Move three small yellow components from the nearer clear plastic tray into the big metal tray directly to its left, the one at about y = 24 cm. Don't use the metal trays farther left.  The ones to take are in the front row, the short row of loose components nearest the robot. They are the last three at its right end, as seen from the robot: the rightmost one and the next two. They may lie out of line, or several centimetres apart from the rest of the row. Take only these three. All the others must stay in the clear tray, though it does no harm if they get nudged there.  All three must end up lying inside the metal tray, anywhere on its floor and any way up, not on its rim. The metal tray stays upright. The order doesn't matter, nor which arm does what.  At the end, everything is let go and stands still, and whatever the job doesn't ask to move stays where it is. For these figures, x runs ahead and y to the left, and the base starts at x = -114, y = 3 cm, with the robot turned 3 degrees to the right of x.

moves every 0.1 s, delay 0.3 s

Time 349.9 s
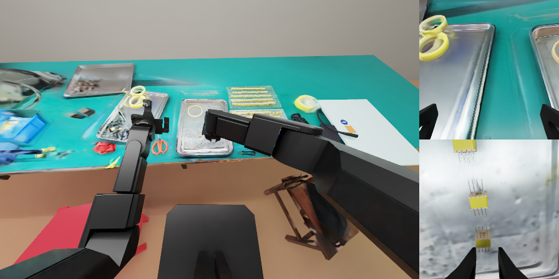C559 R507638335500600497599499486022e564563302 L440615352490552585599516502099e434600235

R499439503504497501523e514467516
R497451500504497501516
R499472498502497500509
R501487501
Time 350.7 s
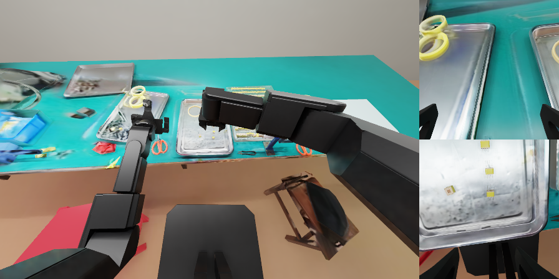C559 R506612335500600500599500487054e568551309 L440615352490552585599516502099e434600235

R502495503
R500496502
R500498501
hold
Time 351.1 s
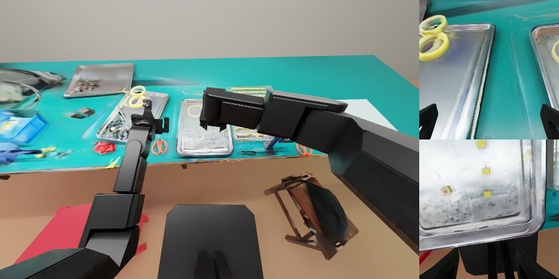C559 R507612335501600500599499487054e569550309 L440615352490552585599516502099e434600235

hold
hold
hold
hold
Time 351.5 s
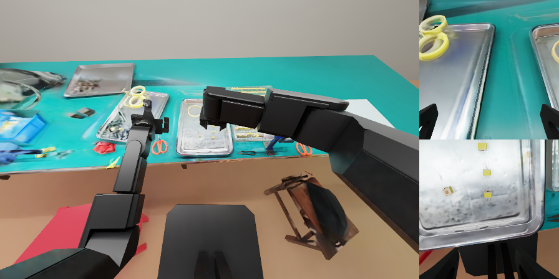C559 R507612335500600500599500488054e569550309 L440615352490552585599516502099e434600235

hold
hold
hold
hold
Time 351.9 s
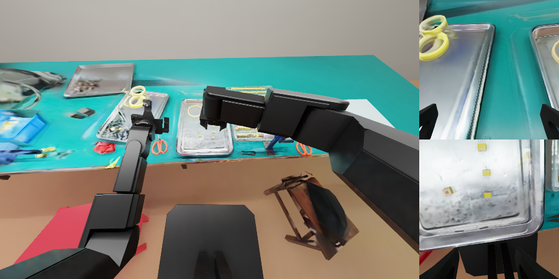C559 R507612335500600500599500488054e569550309 L440615352490552585599516502099e434600235

hold
hold
hold
hold
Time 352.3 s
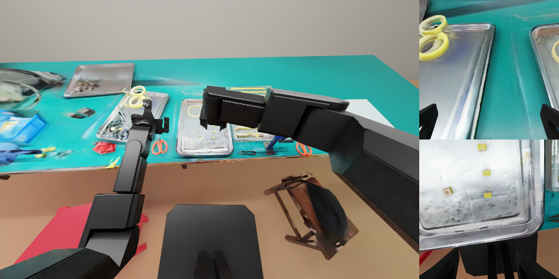C559 R507612335500600500599500488054e569550309 L440615352490552585599516502099e434600235

done
